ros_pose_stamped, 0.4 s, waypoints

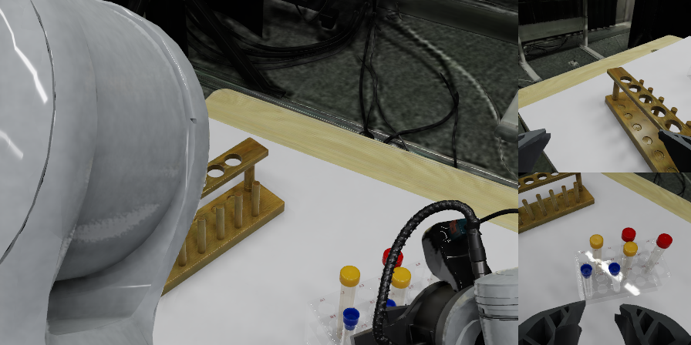R 267 -304 196, 51 43 -75, 65 -76 0, 29. L 364 156 159, 67 -62 -41, -67 -74 3, 79. Camera -148 -386 752, 63 36 -69, 49 -87 0
right_pose: {position: {x: 0.2670, y: -0.3038, z: 0.1958}, orientation: {x: -0.877, y: -0.322, z: -0.335, w: 0.121}}
right_gripper: {position: 0.0286}
left_pose: {position: {x: 0.3638, y: 0.1558, z: 0.1588}, orientation: {x: 0.789, y: -0.292, z: 0.500, w: 0.207}}
left_gripper: {position: 0.0788}

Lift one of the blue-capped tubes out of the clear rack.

right_pose: {position: {x: 0.2853, y: -0.2587, z: 0.1470}, orientation: {x: -0.869, y: -0.360, z: -0.310, w: 0.136}}
left_pose: {position: {x: 0.3218, y: 0.1355, z: 0.1703}, orientation: {x: 0.720, y: -0.389, z: 0.506, w: 0.273}}
